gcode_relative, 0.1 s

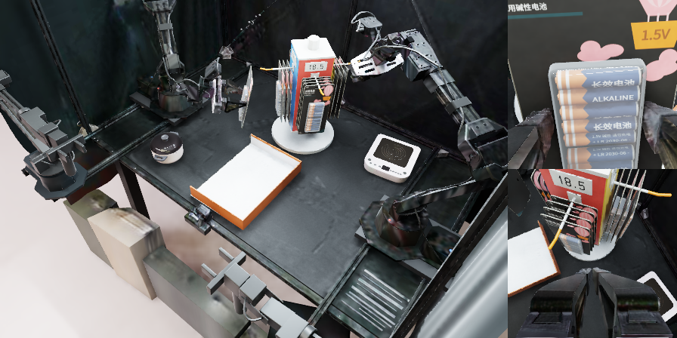R 131 -190 355, 23 55 -80, 92 -40 0, 0. L 18 137 200, 68 -70 -22, -73 -68 -9, 50. Camera -758 -557 963, 53 44 -73, 64 -77 0

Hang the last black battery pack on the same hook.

T2 G91 G1 X6.9 Y1.7 Z0.1 A-2.9 B-1.0 C0.6 S36.7
